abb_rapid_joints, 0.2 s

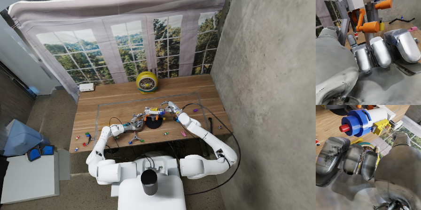R joints -50 -64 -12 -139 44 -43 -8, 529 -93 268, 15 84 -52, -90 33 28, 41, tips -40 -140 239, -38 -192 240, -11 -149 138, 8 -150 135, 27 -154 126. L joints 37 37 31 -69 -124 54 7, 571 59 106, 54 -69 48, -24 -67 -70, 17, tips -51 153 231, -49 178 231, -27 152 133, -6 155 129, 17 164 122. Camera -182 -35 1406, 55 -3 -84, -7 -100 -1
T_ROB_R: MoveAbsJ [-50.4,-63.9,-12.4,-138.6,44.3,-42.6,-8.5], vmax, fine, tool0;
T_ROB_R: g_MoveTo 41.4;
T_ROB_R: Set_thumb [-40.3,-139.9,239.3];
T_ROB_R: Set_index [-38.1,-192.0,239.9];
T_ROB_R: Set_middle [-11.1,-148.7,138.0];
T_ROB_R: Set_ring [8.4,-149.7,135.2];
T_ROB_R: Set_little [27.5,-154.4,126.1];
T_ROB_L: MoveAbsJ [37.0,37.2,30.7,-68.8,-123.9,54.3,6.7], vmax, fine, tool0;
T_ROB_L: g_MoveTo 17.4;
T_ROB_L: Set_thumb [-50.8,153.2,230.9];
T_ROB_L: Set_index [-49.3,178.0,230.7];
T_ROB_L: Set_middle [-26.5,151.8,133.2];
T_ROB_L: Set_ring [-5.7,155.1,129.0];
T_ROB_L: Set_little [16.7,163.7,121.9];

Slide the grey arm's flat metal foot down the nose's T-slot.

T_ROB_R: MoveAbsJ [-47.0,-65.8,-17.5,-139.8,39.4,-40.7,-4.6], vmax, fine, tool0;
T_ROB_R: g_MoveTo 43.5;
T_ROB_R: Set_thumb [-40.1,-140.5,239.2];
T_ROB_R: Set_index [-38.0,-191.7,239.9];
T_ROB_R: Set_ring [8.4,-149.7,135.3];
T_ROB_L: MoveAbsJ [38.7,39.1,29.3,-71.4,-125.6,54.5,7.7], vmax, fine, tool0;
T_ROB_L: g_MoveTo 20.0;
